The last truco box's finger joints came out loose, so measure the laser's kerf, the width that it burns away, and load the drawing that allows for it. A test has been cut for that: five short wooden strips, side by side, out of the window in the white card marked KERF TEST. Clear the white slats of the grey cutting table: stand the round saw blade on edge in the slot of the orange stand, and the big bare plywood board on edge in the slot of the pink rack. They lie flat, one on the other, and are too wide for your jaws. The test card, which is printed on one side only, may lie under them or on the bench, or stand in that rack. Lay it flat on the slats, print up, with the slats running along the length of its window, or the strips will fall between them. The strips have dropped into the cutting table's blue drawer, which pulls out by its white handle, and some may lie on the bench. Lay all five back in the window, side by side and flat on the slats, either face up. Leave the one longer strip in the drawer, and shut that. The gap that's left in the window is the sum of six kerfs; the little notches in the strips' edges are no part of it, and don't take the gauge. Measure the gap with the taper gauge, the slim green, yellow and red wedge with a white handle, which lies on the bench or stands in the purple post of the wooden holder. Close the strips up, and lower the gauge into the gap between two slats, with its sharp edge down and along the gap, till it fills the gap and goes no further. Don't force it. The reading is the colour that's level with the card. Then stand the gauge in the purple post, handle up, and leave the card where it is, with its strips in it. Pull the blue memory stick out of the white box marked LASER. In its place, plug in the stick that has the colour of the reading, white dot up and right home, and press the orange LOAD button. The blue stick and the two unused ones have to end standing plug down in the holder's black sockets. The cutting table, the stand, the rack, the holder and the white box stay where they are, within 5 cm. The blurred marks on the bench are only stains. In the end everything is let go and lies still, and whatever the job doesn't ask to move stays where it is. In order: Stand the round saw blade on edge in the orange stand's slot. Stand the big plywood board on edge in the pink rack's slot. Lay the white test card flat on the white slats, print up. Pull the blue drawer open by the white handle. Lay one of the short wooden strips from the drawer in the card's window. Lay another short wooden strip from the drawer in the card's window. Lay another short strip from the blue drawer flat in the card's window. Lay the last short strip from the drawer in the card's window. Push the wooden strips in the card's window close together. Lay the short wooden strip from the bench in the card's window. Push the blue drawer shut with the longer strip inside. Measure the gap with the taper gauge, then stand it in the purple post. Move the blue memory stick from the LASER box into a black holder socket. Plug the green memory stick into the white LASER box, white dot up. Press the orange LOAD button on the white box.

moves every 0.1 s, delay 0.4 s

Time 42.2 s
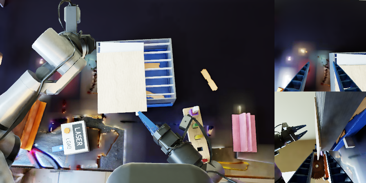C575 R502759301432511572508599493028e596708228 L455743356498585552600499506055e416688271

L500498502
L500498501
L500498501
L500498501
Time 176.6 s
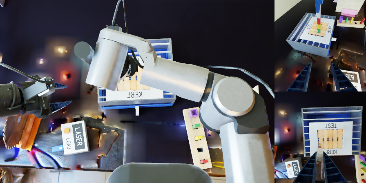C575 R486731326499597523600500505014e546660286 L449740312575560526533500406045e383674234

R498501500e498495500
R500498502
R500498502
R500498501
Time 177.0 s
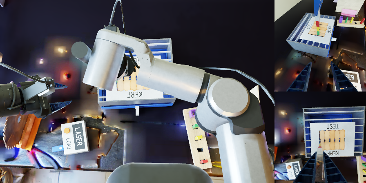C575 R484733327499597522600500506014e544661286 L449740312575560526533500406045e383674234

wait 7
R500501499
R500502498
R500504498
R501505499
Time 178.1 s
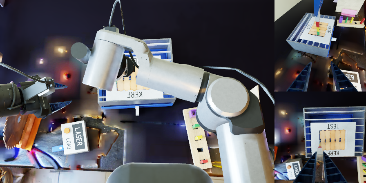C575 R484733327499597523600500506014e544660286 L449740312575560526533500406045e383674234

R501505499
R500505499
R500505499
R499506499
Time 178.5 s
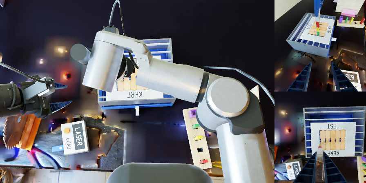C575 R484733327499597523600500506014e544660286 L449740312575560526533500406045e383674234

R499505499
R500500500
hold
R500500500
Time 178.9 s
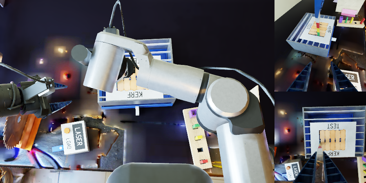C575 R485734327499597523600500506014e544661286 L449740312575560526533500406045e383674234

hold
hold
hold
hold
R499499499
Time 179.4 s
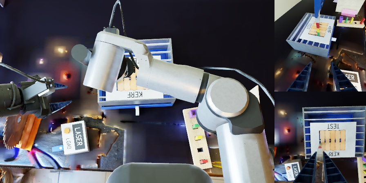C575 R485734327499597523600500506014e544661286 L449740312575560526533500406045e383674234

R499498498
R499499497
R498499497
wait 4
R499501500
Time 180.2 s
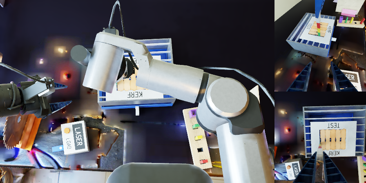C575 R484734326499597523600500506014e544661286 L449740312575560526533500406045e383674234

R500502500
R500503500
R499504500
R500505499
R500505499
R500505499
R500505499
R500505499
R500505499
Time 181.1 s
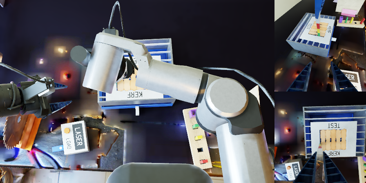C575 R484735326499597523600500506014e544661286 L449740312575560526533500406045e383674234

R500505500
R500505500
R500505499e500496500
R500505499e500496501
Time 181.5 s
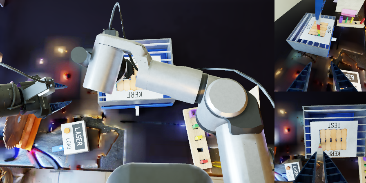C575 R484736326499597523600500506014e544661286 L449740312575560526533500406045e383674234

R502503502
R502503502
R502503501
R502504501
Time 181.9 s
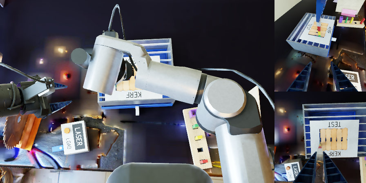C575 R483738325499597522600500506014e543661286 L449740312575560526533500406045e383674234

R500500500
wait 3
R500499500
R500497500
R500496500
R500495500
R500497500
hold
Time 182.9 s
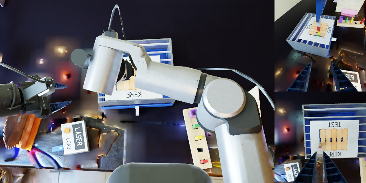C575 R484738326499597523600500506014e543661286 L449740312575560526533500406045e383674234

hold
hold
R500500501 L513506505505501501460
R500501501 L526511509510501503460
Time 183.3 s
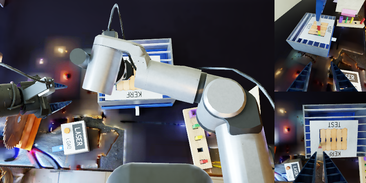C575 R484736326499597523600499506014e543660286 L449740312575560526533500406045e383675234

R500502500 L535513508512502503468
R500502500 L521508504507502502488
R500503500 L521508505507501502500
R500503500 L527511510510501503500
R500504500 L536513507511502502500
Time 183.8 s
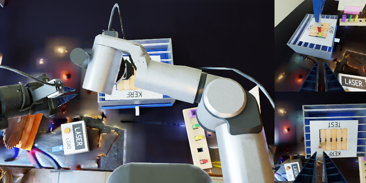C575 R484736326499597523600500506014e543660286 L455743315574560532532510406006e384677234

R500503500 L522508505507501501500
R500503499 L519507503506502501500
R500502499 L519507507508501502500
R500502499 L521508505507501502500
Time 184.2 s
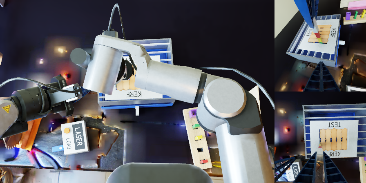C575 R484737326499597523600500506014e543660286 L465748318572558539530524408000e387682236

R500502499 L517506504506501502500
R500502499 L514504503505501501500e508512500
Re500495501 L511503502504501500500e507512499
Re500494501 L508503501502500500500
